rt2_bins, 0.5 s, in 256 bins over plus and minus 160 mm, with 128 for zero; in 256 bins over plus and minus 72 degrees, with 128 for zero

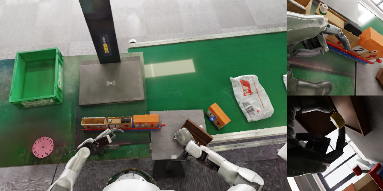R 383 -273 45, 45 -36 -82, 59 81 -3, 26, tips 23 113 117, 23 145 121, 2 108 56, -15 114 66, -36 110 60. L 358 107 130, -28 -89 -37, -94 33 -9, 69, tips 22 -102 130, 23 -182 126, 2 -109 60, -15 -115 69, -37 -114 64. Camera 73 -34 1300, 43 -1 -90, -3 -100 -1

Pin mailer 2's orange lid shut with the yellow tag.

0 113 229 140 128 128 163 255 128 128 128 128 128 128 128 128 128 128 128 128 128 128 128 128 128 128 128 128 128 55 128 128 128 128 128 128 128 128 128 128 128 128 128 128 128
